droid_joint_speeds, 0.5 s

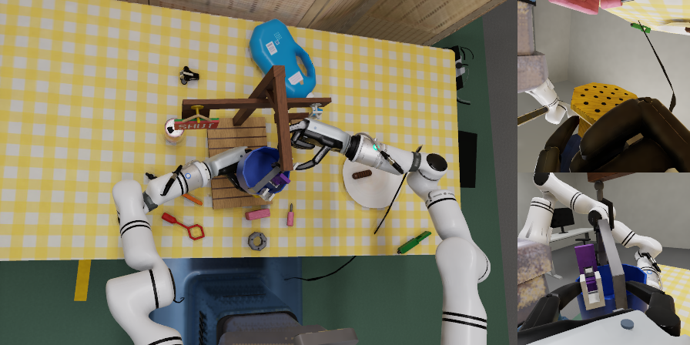R joints 71 -91 0 -23 -127 70 147, 455 -2 288, -65 76 1, 76 65 -11, 46, tips -7 68 134, -6 134 142, -14 89 85, -32 88 81, -51 93 79. L joints -61 -112 39 -8 87 75 -130, 415 27 157, -55 -83 10, 81 -56 -17, 58, tips 13 59 135, 15 135 143, 20 86 84, 37 87 77, 56 94 73. Camera 347 258 1032, 10 -25 -96, -1 -97 25

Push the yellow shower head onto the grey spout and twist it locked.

[0.00, 0.00, 0.00, 0.00, 0.00, 0.00, 0.00, 0.66, 0.000, 0.000, 0.000, 0.000, 0.000, 0.000, 0.000, 0.000, 0.000, 0.000, 0.000, 0.000, 0.000, 0.000, 0.000, -0.02, 0.02, 0.00, -0.07, -0.01, 0.00, 0.03, 0.26, 0.000, -0.012, 0.000, -0.001, 0.008, 0.001, 0.000, 0.000, 0.000, 0.000, 0.000, 0.000, 0.000, 0.000, 0.000]
